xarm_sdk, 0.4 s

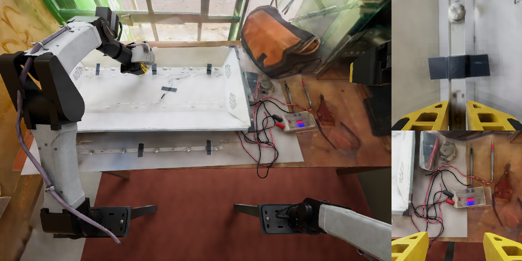R 275 -342 313, 46 2 -89, 2 -100 -1, 47. L 554 198 41, 25 -44 -86, -96 1 -28, 13. Camera 56 -3 563, 39 -1 -92, -1 -100 0
right.set_servo_cartesian([274.9, -341.8, 312.7, -179.2, -27.4, 0.7])
right.set_gripper_position(426)
left.set_servo_cartesian([553.8, 198.2, 40.7, -161.9, -25.1, -98.4])
left.set_gripper_position(121)

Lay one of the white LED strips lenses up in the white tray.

right.set_servo_cartesian([274.8, -341.7, 312.6, -179.2, -27.4, 0.7])
right.set_gripper_position(435)
left.set_servo_cartesian([548.6, 197.0, 24.0, -163.8, -26.1, -97.5])
left.set_gripper_position(0)
